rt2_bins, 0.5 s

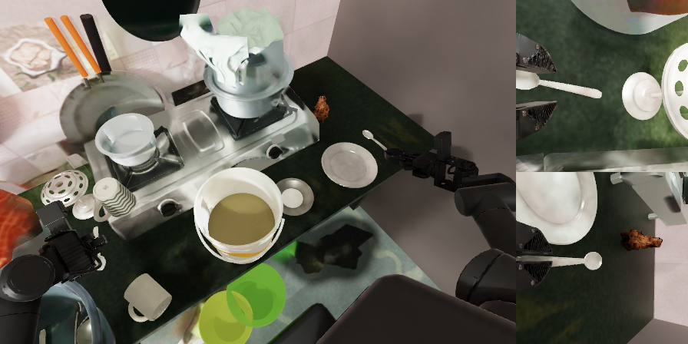R 370 -666 55, 87 0 -50, 1 -100 1, 10. L 614 313 70, 49 10 -87, 6 -99 -9, 35. Camera 163 46 819, 45 -30 -84, -56 -83 0

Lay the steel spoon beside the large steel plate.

0 127 123 125 129 129 126 255 128 128 128 128 128 128 171
